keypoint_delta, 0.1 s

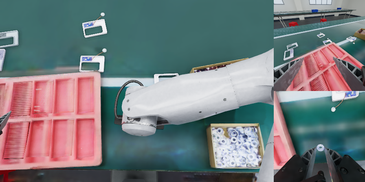R 7 740 113, 1 100 0, 99 -1 -11, 20. L -399 635 148, 36 56 75, 90 -1 -43, 83. Camera 831, 0 95 30, 100 0 0

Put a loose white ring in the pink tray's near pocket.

R427503501518499495481499505
